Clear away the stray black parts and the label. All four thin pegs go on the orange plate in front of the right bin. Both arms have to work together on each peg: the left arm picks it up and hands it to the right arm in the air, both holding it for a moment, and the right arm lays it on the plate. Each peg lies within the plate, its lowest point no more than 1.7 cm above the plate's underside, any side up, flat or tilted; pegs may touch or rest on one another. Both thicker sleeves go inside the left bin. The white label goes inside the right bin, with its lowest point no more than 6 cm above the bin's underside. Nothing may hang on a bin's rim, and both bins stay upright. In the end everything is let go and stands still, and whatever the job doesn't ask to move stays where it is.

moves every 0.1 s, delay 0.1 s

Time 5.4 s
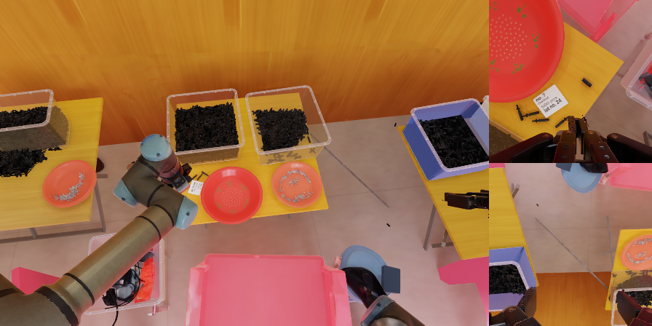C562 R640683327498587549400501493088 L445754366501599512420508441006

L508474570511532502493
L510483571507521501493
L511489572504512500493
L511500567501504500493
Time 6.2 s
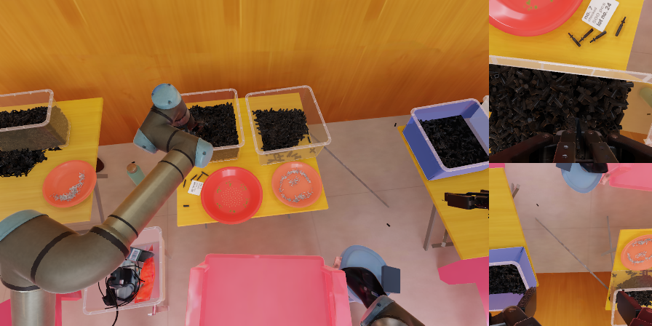C562 R640683327498587549400501493088 L452749412506597523404512476006

L499536513
L499530507
L498524505
L499511502
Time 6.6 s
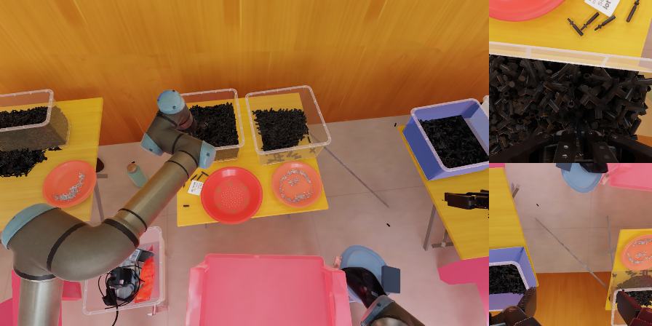C562 R640683327498587549400501493088 L452760417506597524404512477006

L499506501
hold
hold
L500501499500500500517
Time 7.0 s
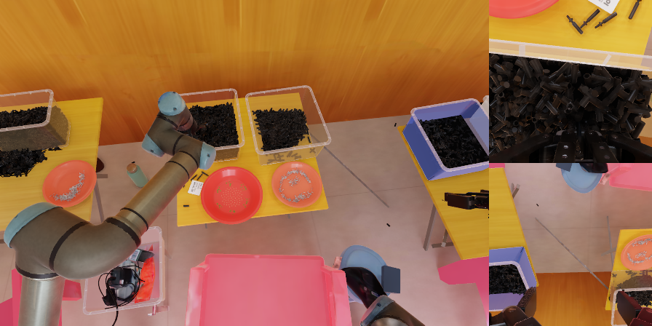C562 R640683327498587549400501493088 L452762417506597524404512476006

L500500499500500500517
L500493498500500500517
L501484497500500500509
L501466491
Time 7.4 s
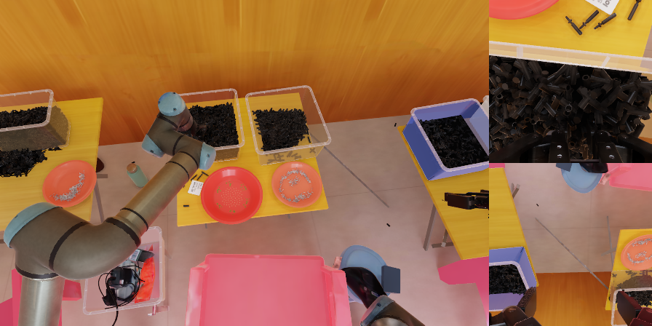C562 R640683327498587549400501493088 L452762417506597523404512476023

L503452487
L500456472
L498470459
L494485439
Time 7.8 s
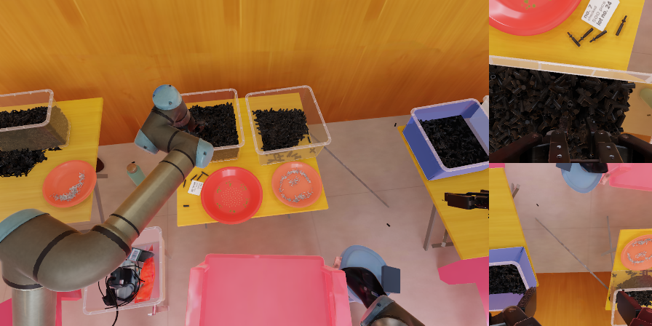C562 R640683327498587549400501493088 L452748410506597523404512476024

L493492429
L491507431498504501500
L490517442496507502500
L489541462491515504530
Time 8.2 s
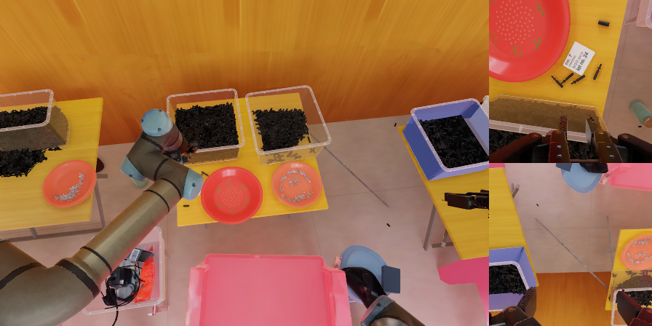C562 R640683327498587549400501493088 L448748386506598521403510479024

L488555474488520505530
L488561486487522506529
L488556489489519505517
L491539493492513504505
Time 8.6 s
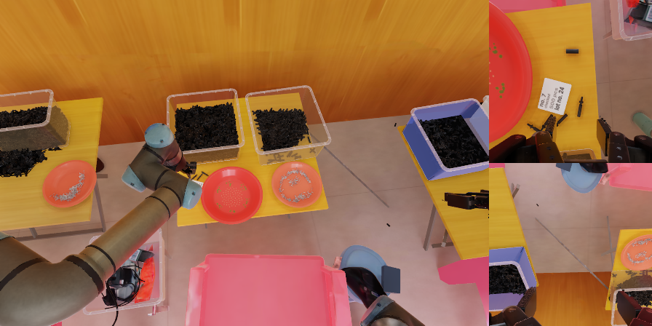C562 R640683327498587549400501493088 L444767376503600506400502501051

L494525496495509502500
L498509499498504501500
L499504500
hold
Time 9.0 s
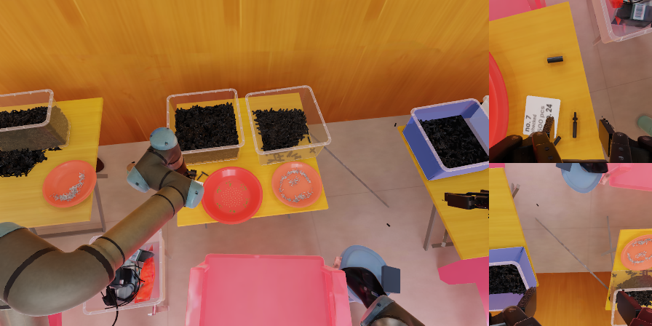C562 R640683327498587549400501493088 L442776375500600500401500512053

hold
hold
L500505501500500500464
L500511501500500500464
L500518501500500500465
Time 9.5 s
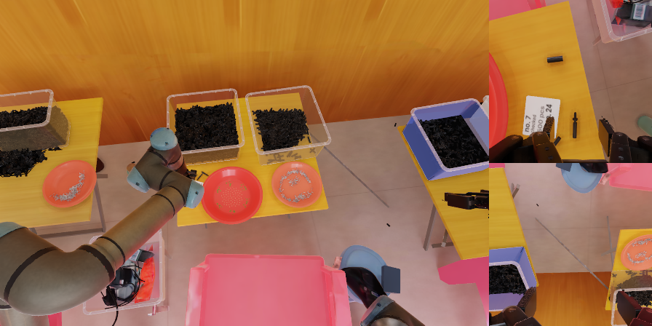C562 R640683327498587549400501493088 L442777375500600500401500512045

L500521500500500500480
L500518500500500500495
L500514500
L499508500
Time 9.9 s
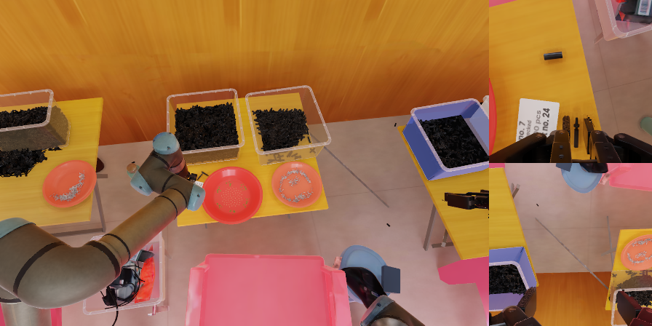C562 R640683327498587549400501493088 L442783375500600500401500512018

L499505500
hold
hold
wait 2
L500500499500500500482
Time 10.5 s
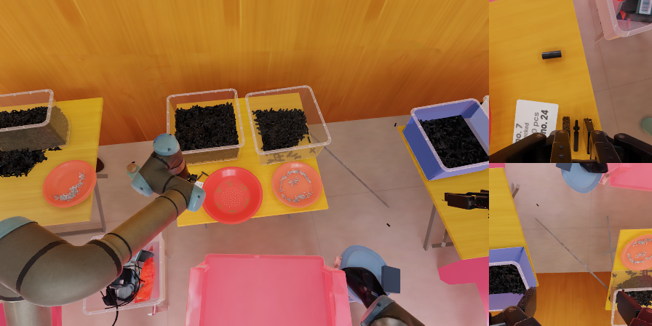C562 R640683327498587549400501493088 L442785375500600500401500512018

L500500499500500500482
L500500499500500500482
hold
hold
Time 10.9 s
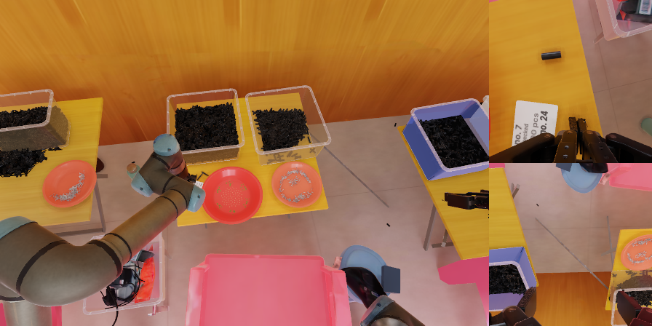C562 R640683327498587549400501493088 L442785375500600500401500512004

hold
R495503502499502501500 L500493500
R490506504498503502500 L500487500
R475514510494508505500 L501472501
R465520514492512507500 L502462502
R449528520488517510500 L510466501501506499496
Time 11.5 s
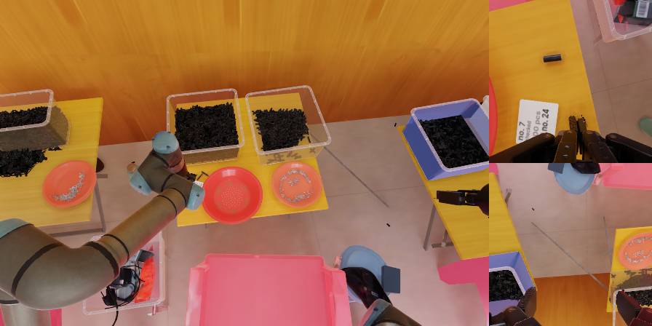C562 R635686329497589545400497499088 L442780375500600500401500512004

R442531523486520511500 L517476500501511499496
R435535526484523513500 L534485499502521498496
R435535526484525513500 L544487499503528497496
R434535526483525514500 L558488498504537496496
